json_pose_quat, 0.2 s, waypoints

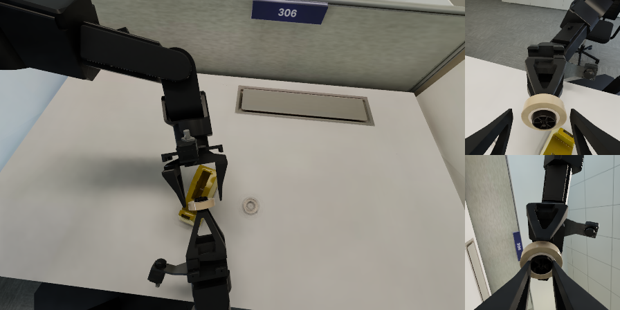R 432 113 186, 24 88 40, -9 -39 91, 23. L 442 139 201, -20 -85 -49, -98 22 1, 63. Camera 452 38 549, 20 40 -89, 91 -41 2
{"right": {"position": [0.432, 0.113, 0.186], "rotation": [0.104, 0.079, 0.540, 0.831], "gripper": 0.023}, "left": {"position": [0.442, 0.139, 0.201], "rotation": [0.396, 0.541, -0.673, 0.313], "gripper": 0.063}}

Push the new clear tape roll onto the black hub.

{"right": {"position": [0.427, 0.114, 0.193], "rotation": [0.104, 0.072, 0.570, 0.812], "gripper": 0.018}, "left": {"position": [0.432, 0.138, 0.206], "rotation": [0.336, 0.555, -0.714, 0.263], "gripper": 0.064}}
